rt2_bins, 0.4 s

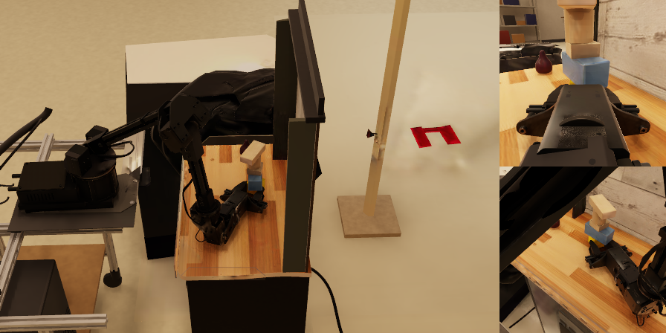R 324 6 14, 52 85 -8, 86 -52 0, 30. Camera 248 -1024 966, 5 76 -65, 100 -7 0

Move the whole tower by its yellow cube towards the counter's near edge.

0 128 128 143 131 127 128 160
